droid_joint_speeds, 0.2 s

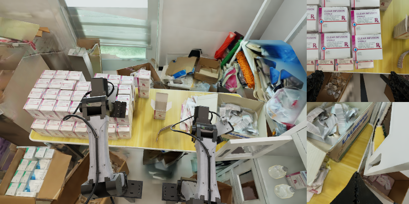R joints -4 64 64 -67 41 54, 220 -280 224, 24 -67 -70, -93 -37 5, 0. L joints 12 77 98 -83 5 10, 277 203 301, 47 2 -88, 1 -100 -2, 92. Camera -107 10 970, 55 2 -84, 7 -100 2

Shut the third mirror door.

[-0.47, 0.08, -0.01, 0.28, 0.20, -0.19, 1.00, 0.00, 0.00, 0.00, 0.00, 0.00, 0.00, 0.02]
